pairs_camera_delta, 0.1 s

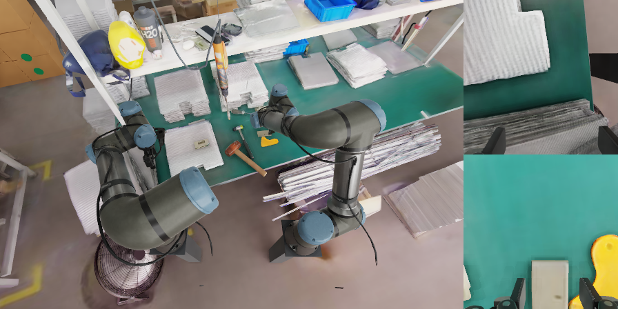R 226 -151 1283, 1 52 85, 12 85 -52, 54. L -371 32 1019, 4 67 74, 19 73 -66, 87. Camera 1055, -1 -52 -85

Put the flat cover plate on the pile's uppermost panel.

R: position x=+0 y=+2 z=+3 rotation rx=+0.0 ry=-0.1 rz=+0.0 | L: position x=+0 y=+0 z=+0 rotation rx=-0.1 ry=+0.0 rz=+0.1 grip=+1
